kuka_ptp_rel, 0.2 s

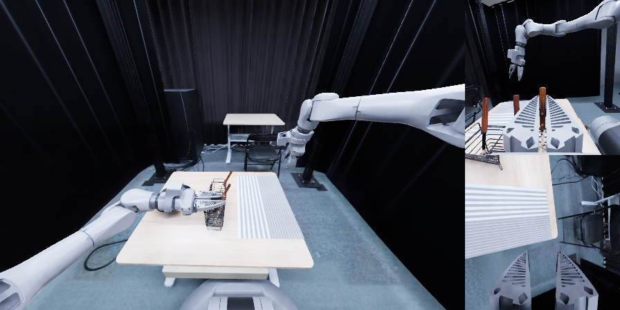R joints 60 -51 -113 -93 23 -46 55, 665 -286 218, 36 -2 -93, 92 -15 36, 73. L joints 49 57 20 -94 -48 -18 -69, 411 69 199, 9 -99 -8, -99 -8 -11, 15. Base. Camera 37 25 626, 87 0 -50, 0 -100 0

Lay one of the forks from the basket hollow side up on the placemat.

R: GRIP(74.2)
L: PTP_REL {A1 -0.83, A2 1.15, A3 0.05, A4 -0.60, A5 -1.03, A6 0.58, A7 0.12}
L: GRIP(0.0)
